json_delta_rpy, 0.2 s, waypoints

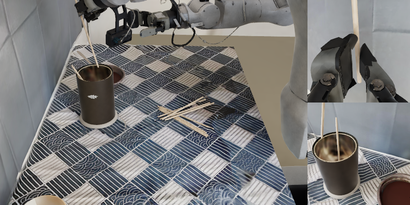R 490 -199 262, 91 40 -5, 40 -92 0, 120. L 612 -86 348, 59 -59 -54, 69 72 -3, 2. Camera 408 778 668, 1 -82 -57, -100 -2 1

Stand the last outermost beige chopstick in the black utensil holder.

{"right": {"position": {"x": -3.0, "y": -6.0, "z": 1.0}, "rotation": {"roll": -0.5, "pitch": 0.0, "yaw": -0.3}, "grip": 1.00}, "left": {"position": {"x": 7.4, "y": -8.5, "z": -31.1}, "rotation": {"roll": 1.0, "pitch": -1.0, "yaw": -2.0}, "grip": 0.00}}
